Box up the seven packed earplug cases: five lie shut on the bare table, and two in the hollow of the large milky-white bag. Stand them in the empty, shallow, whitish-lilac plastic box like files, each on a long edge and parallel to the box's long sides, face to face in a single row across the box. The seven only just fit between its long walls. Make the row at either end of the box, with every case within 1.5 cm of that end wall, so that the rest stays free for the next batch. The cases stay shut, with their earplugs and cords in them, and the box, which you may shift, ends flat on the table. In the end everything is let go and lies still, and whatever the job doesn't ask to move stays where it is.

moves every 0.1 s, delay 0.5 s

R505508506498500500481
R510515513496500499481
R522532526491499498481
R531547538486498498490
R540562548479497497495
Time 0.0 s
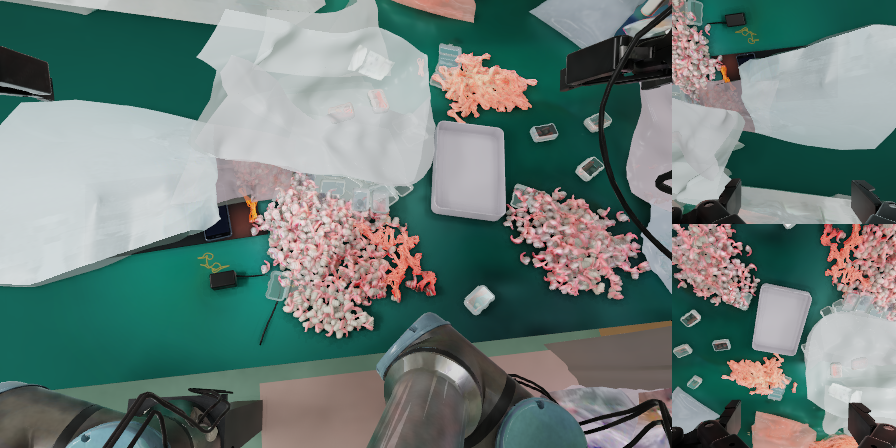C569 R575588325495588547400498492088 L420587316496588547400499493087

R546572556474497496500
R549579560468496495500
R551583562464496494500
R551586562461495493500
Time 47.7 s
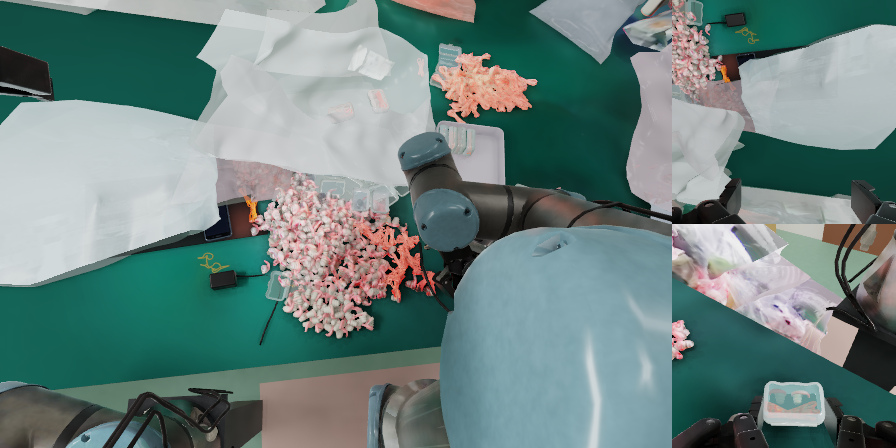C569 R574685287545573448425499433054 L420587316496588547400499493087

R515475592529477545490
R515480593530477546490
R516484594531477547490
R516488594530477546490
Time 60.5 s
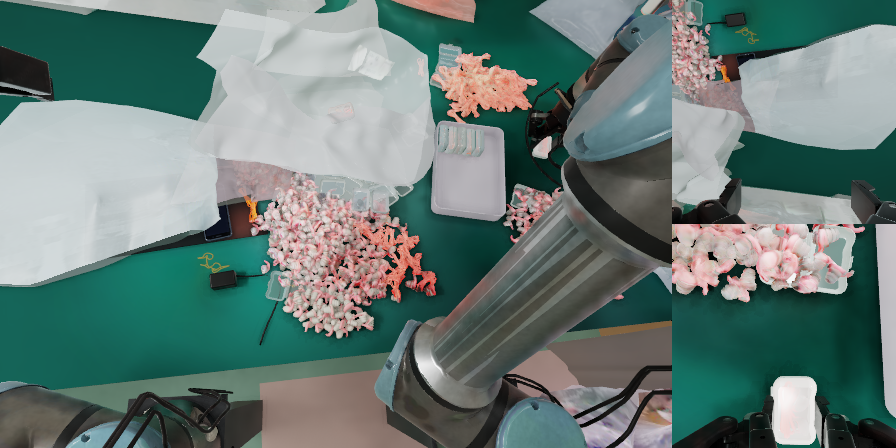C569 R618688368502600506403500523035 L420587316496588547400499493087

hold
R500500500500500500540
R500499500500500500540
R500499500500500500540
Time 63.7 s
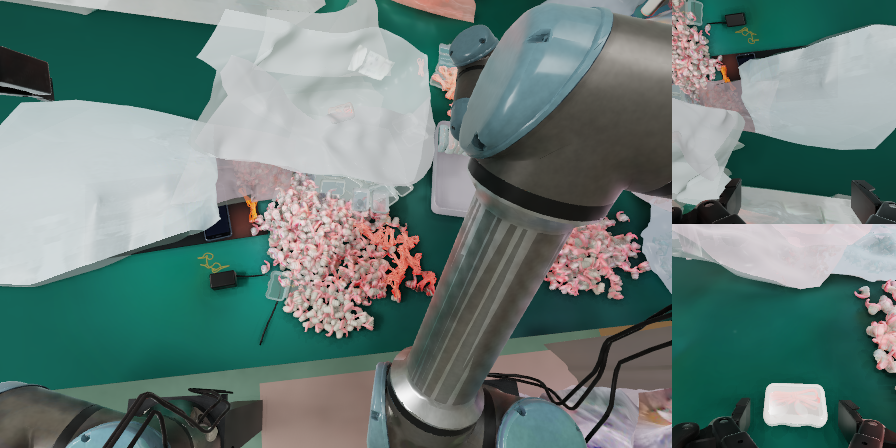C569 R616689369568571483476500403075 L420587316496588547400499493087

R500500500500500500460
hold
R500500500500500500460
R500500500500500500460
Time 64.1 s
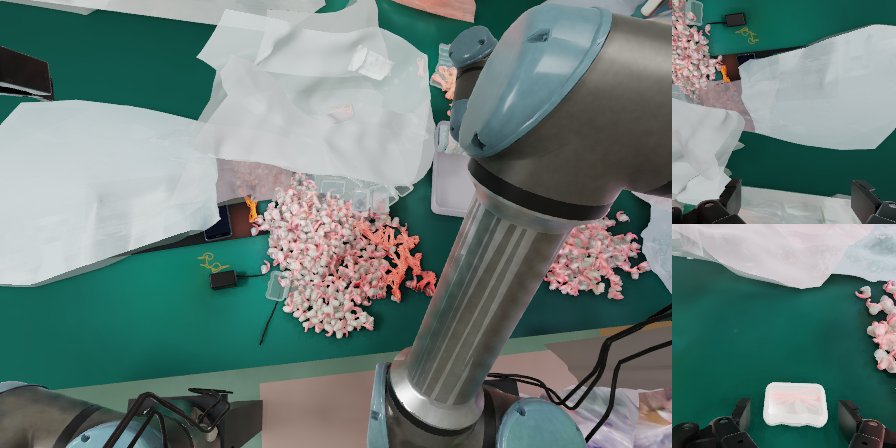C569 R616689369569571483477500403075 L420587316496588547400499493087

R500500500500500500460
R500500500500500500460
R500493500
R500487500
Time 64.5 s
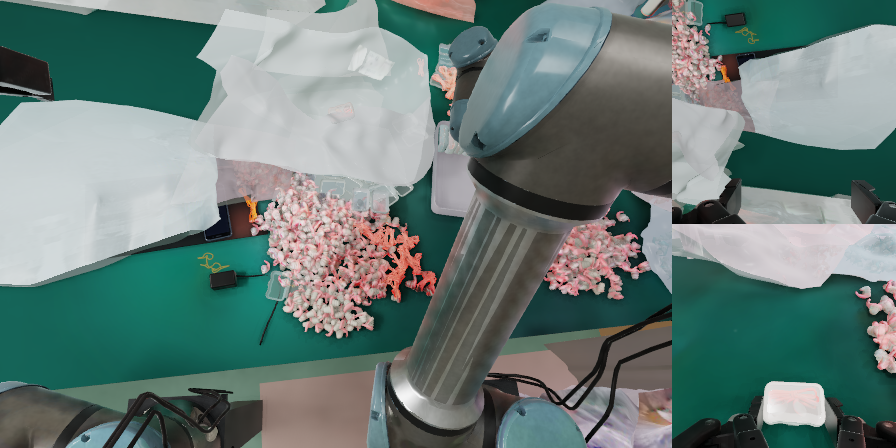C569 R616689369569571483477500403054 L420587316496588547400499493087

R498479500502499508490
R496472501504499517490
R490467501508497531490
R484464500510495542490
R477466500513494551490
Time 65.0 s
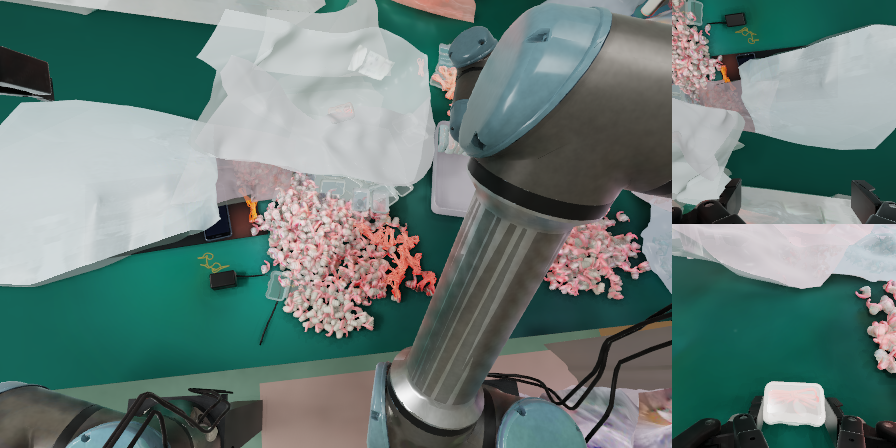C569 R616688369568571483477500403054 L420587316496588547400499493087

R472467500514493556490
R467471501515493559490
R464473501516493560490
R462476502516493561490
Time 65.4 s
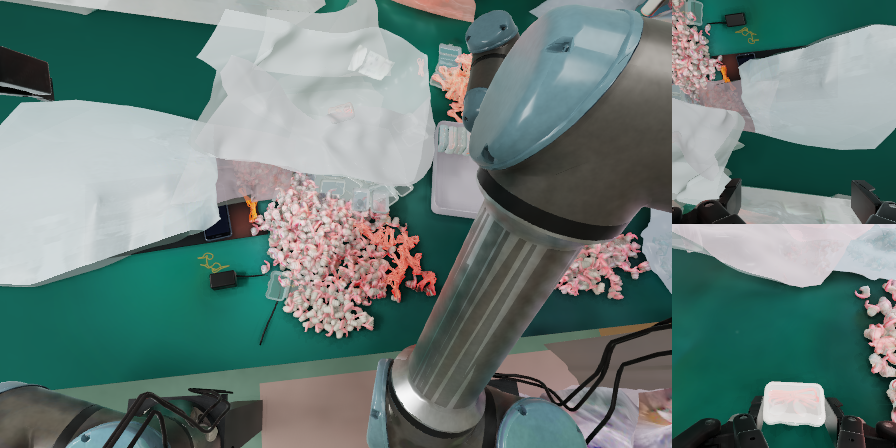C569 R615683369556582487478499402054 L420587316496588547400499493087

R460478502517494561490
R460483502516494557490
R461486502515495553490
R466493502513496545490
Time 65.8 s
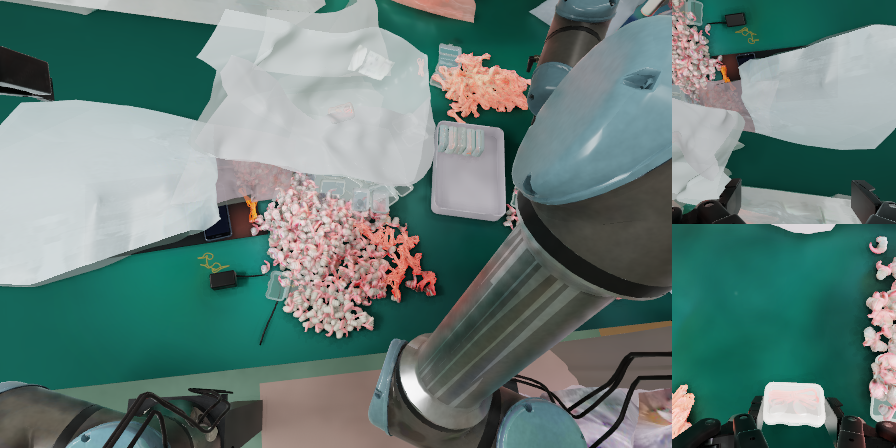C569 R607676368505600499485500401054 L420587316496588547400499493087

R471499502511497539490
R479504502508498529490
R486507501506499522490
R492506501504499514490
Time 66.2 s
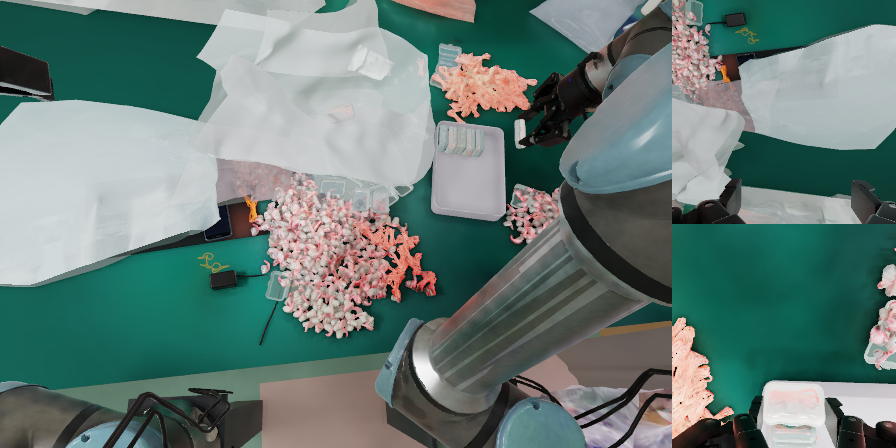C569 R598673368462592509489505401054 L420587316496588547400499493087

R496504501502500508490
R499502501501500504490
hold
hold
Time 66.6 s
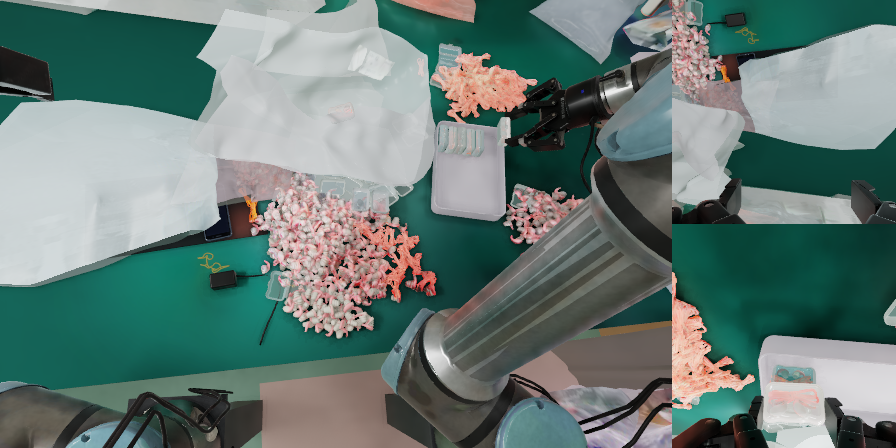C569 R591673368436575514489509401054 L420587316496588547400499493087

hold
hold
hold
hold
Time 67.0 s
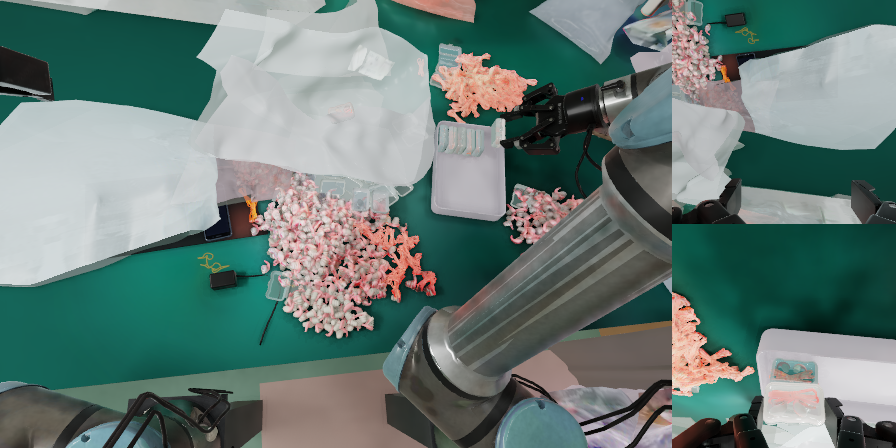C569 R590675368431570515489510401054 L420587316496588547400499493087

hold
R499506500
R498513500
R496524500
R493532500
R492531501
R491527501
R491519501
R491513501
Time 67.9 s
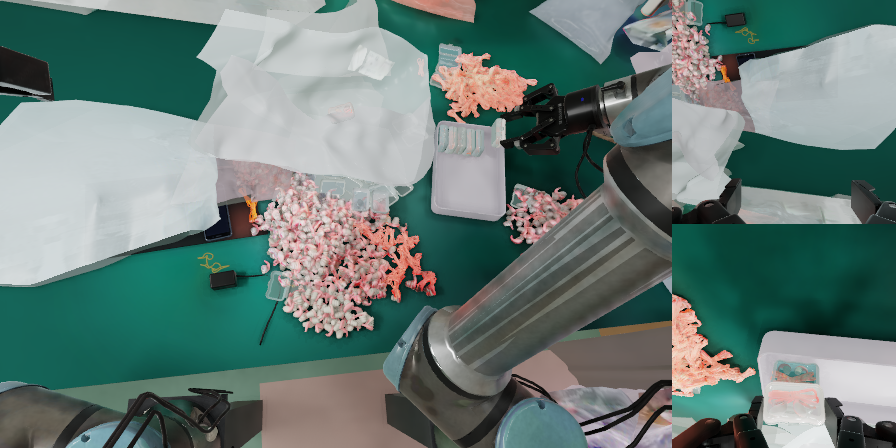C569 R590676368431570515489511401054 L420587316496588547400499493087

R493508500
R495505500
R496503500
R497502499
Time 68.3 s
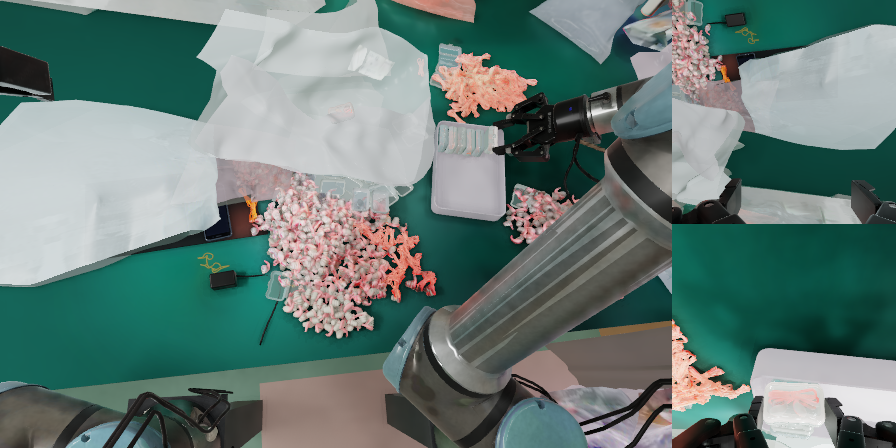C569 R588683369431570515489511401054 L420587316496588547400499493087

R497501499
R498501499
R498501499
hold
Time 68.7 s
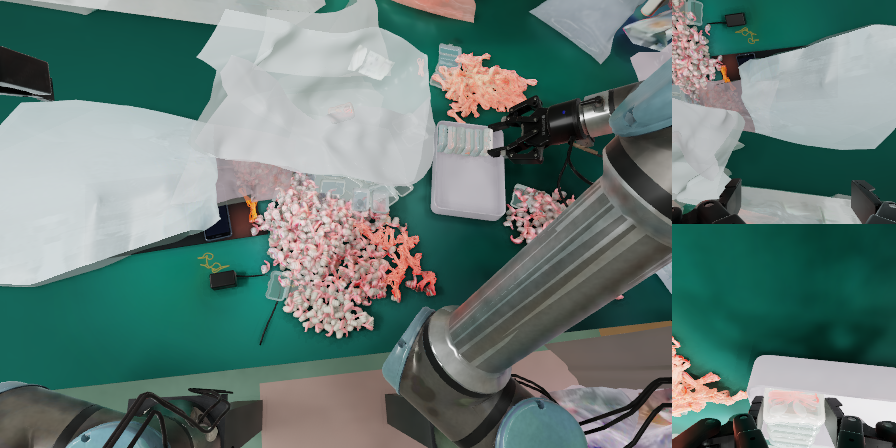C569 R587685369431570515489511401054 L420587316496588547400499493087

R499500500500500500514
R500500500500500500505
R500499500500500500505
R500499500500500500505
R500491500
R501483500
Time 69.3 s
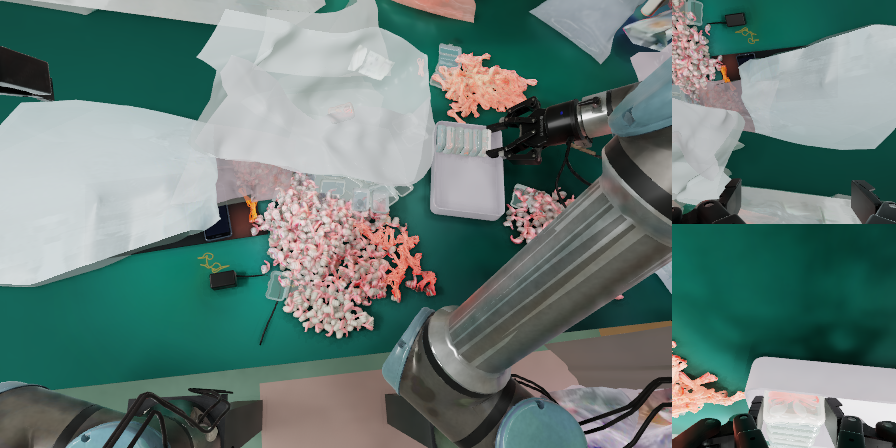C569 R587685369431570515489510401054 L420587316496588547400499493087

R499466502498506496500
R497452505495513493500
R487441511490525486500
R477434516485535481500
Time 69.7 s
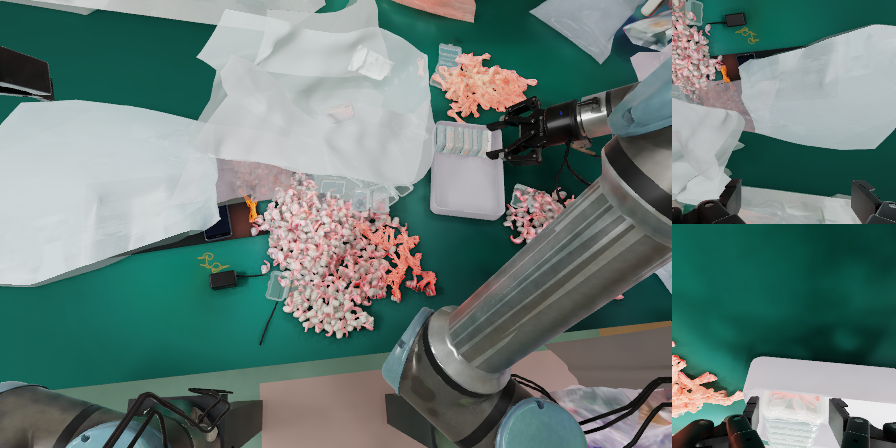C569 R586685369430570515489510401059 L420587316496588547400499493087

R466437522482544476500
R458441526481549474500
R451450529480552472500
R446456530480554471500
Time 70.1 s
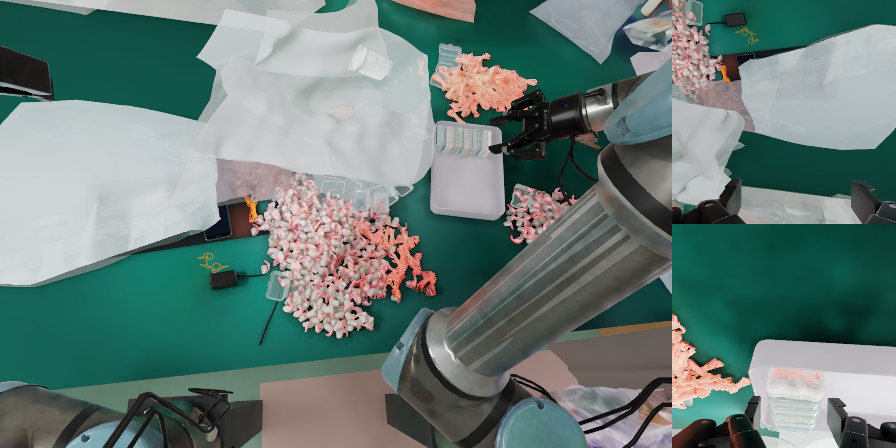C569 R585675370436575518480507402059 L420587316496588547400499493087

R439463531479556470500
R433466531479557469500
R424471529480556468500
R415475526480555469500
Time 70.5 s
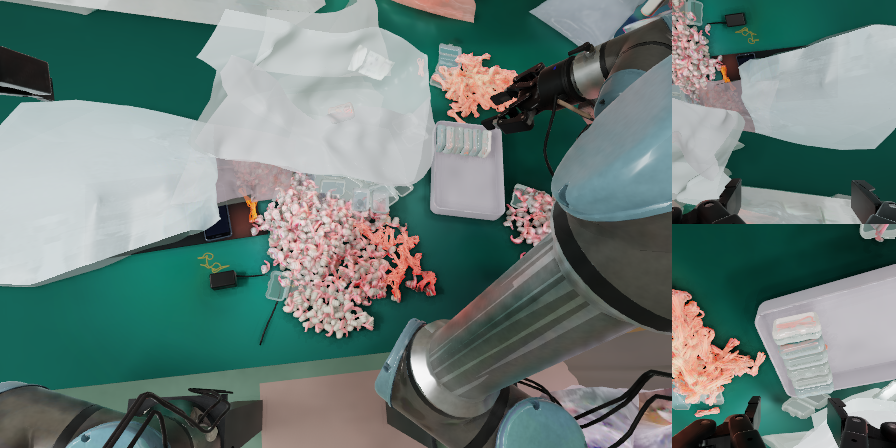C569 R576662375461589523447498415059 L420587316496588547400499493087

R405481521484545474500
R398485515489534480500
R392492507494522486500
R390498500497512492500
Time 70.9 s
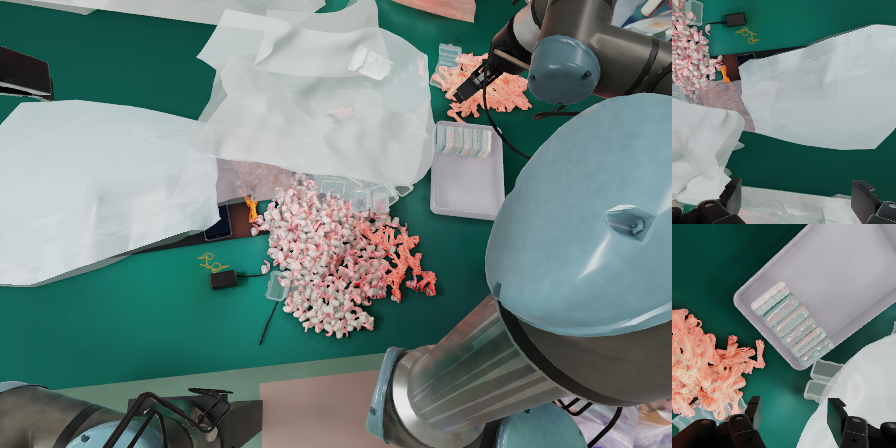C569 R564656380488598517420500441059 L420587316496588547400499493087

R396505494499506495500
R403511490499503498500
R420518489
R435523489
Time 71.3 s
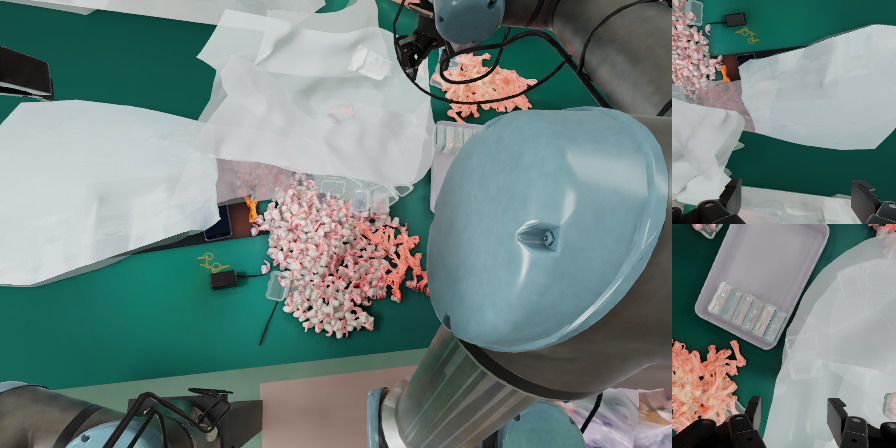C569 R538652385513599503405513473059 L420587316496588547400499493087

R456525492
R472524495
R484518497
R492512498
